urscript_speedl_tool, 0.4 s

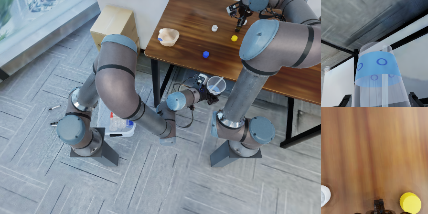R 431 810 862, 0 100 -1, -42 -1 -91, 0. L 279 893 525, 73 47 49, -51 -10 85, 82. Camera 834, -1 91 42, 100 1 0

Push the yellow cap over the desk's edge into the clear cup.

speedl(in_tool([0.002, 0.095, 0.000, 0.00, 0.00, 0.00]), a=5) # right
rq_move(254) # right
speedl(in_tool([0.000, 0.000, 0.000, 0.00, 0.00, 0.00]), a=5) # left
rq_move(19) # left
